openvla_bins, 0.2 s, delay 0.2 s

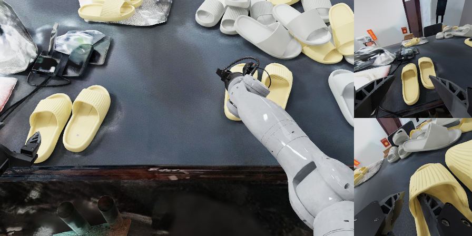R 185 -137 983, 2 -34 94, 83 52 18, 33. L -376 31 674, 4 -49 87, 96 26 10, 78. Camera 756, 0 -60 -80

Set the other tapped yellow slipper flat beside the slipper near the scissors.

127 127 100 128 128 128 118 128 128 128 128 128 128 255
